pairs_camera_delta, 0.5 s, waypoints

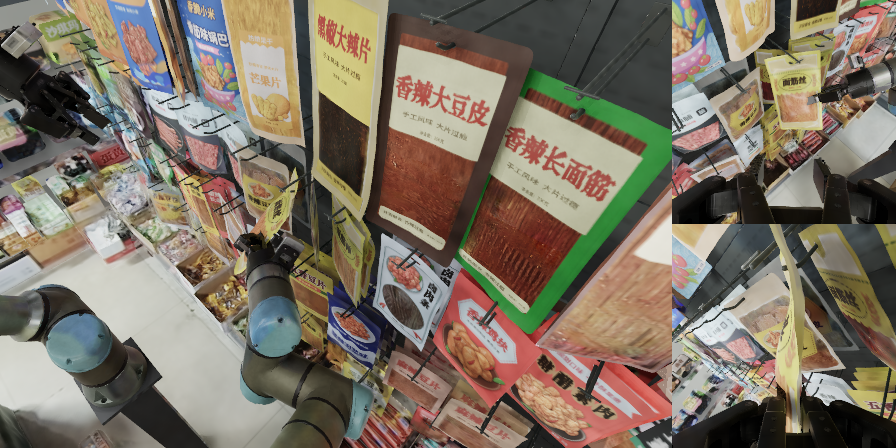R -159 31 835, -23 -42 88, 76 49 43, 11. L -431 -168 692, 59 50 63, 10 73 -68, 50. Camera 1816, 1 -68 -73

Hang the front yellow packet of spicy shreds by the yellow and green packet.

R: position x=+55 y=+11 z=+47 rotation rx=+10.7 ry=+18.5 rz=-20.6 grip=-11 | L: position x=+0 y=+0 z=+0 rotation rx=+0.0 ry=+0.0 rz=+0.0 grip=+1
